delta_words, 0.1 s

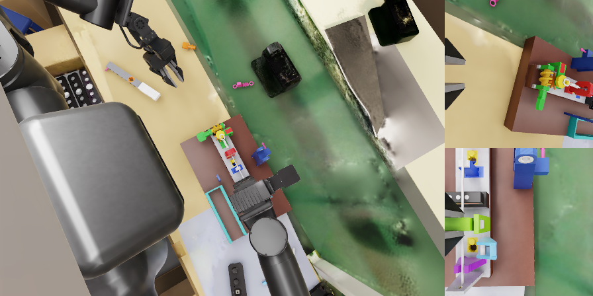R 86 821 8, 9 99 5, 45 0 -89, 16. L -152 821 374, 42 79 -44, -72 0 -69, 22. Camera 973, 0 98 18, 100 0 0

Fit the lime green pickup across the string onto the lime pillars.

R right 2 down 1 away 1 tipaway 0 close 15 L right 0 tipaway 0 close 1
